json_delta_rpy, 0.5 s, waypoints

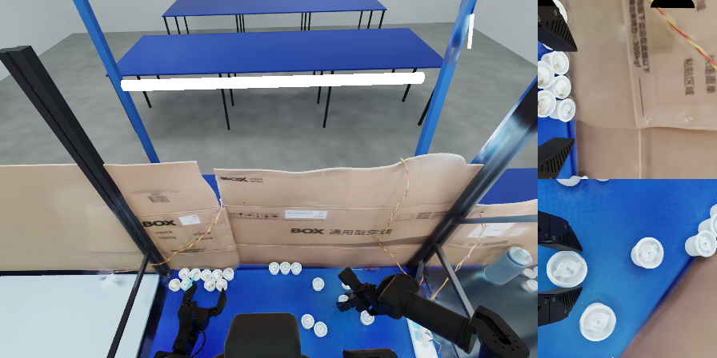R 330 -321 33, 26 22 -94, 65 -76 0, 49. L 374 227 123, 95 -16 -26, -16 -99 -1, 108. Camera -55 -34 1188, 69 1 -72, -1 -100 -3

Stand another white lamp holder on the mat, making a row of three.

{"right": {"position": {"x": 1.0, "y": -1.4, "z": 35.6}, "rotation": {"roll": 0.1, "pitch": -0.2, "yaw": -0.2}, "grip": 0.28}}
